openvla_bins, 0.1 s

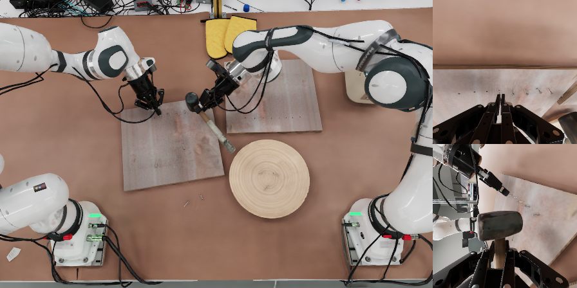R -62 -126 1021, -71 65 29, 41 4 91, 25. L -238 -132 1112, 34 69 64, 93 -35 -12, 6. Camera 1034, -3 -35 -93

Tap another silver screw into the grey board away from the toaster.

128 128 128 128 128 128 1 128 128 128 128 128 128 0
